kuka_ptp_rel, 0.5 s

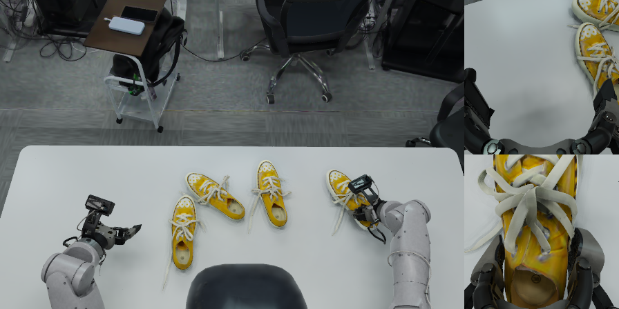R joints -44 -52 72 -51 -54 -39 53, 564 -418 47, 45 26 -85, 49 -87 0, 75. L joints 83 -85 -116 -117 62 -35 -69, 457 334 198, 78 -23 -58, -29 -96 -1, 121. Camera 61 14 1313, 48 0 -88, 2 -100 1

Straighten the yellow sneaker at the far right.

R: PTP_REL {A1 0.41, A2 1.02, A3 -2.16, A4 -0.21, A5 1.69, A6 0.78, A7 -0.51}
R: GRIP(35.4)
